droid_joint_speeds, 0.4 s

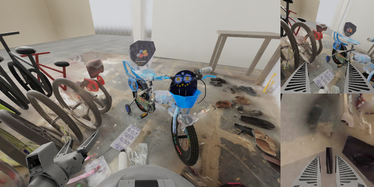R joints -13 -53 -135 -49 70 17 11, 205 -467 19, 12 14 -98, 75 -66 0, 50. L joints 125 -18 -8 -165 -17 23 -13, 345 263 569, 95 1 -33, 12 -94 32, 119. Base. Camera 40 25 997, 83 0 -56, 0 -100 0

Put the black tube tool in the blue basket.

[0.01, 0.00, 0.00, -0.02, 0.01, -0.01, -0.02, 0.73, 0.00, 0.00, 0.00, 0.00, 0.00, 0.00, 0.00, 0.01, 0.000, 0.000, 0.000]
